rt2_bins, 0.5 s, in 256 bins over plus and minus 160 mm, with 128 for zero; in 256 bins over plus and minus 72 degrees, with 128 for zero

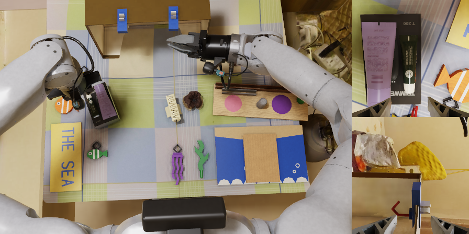R 485 4 244, 21 97 -8, 3 8 100, 24. L 383 261 160, 0 -1 -100, -33 94 -1, 26. Camera 91 11 1116, 22 -1 -98, -5 -100 0

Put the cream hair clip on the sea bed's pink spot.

0 103 177 79 95 135 139 181 128 128 128 128 128 128 176
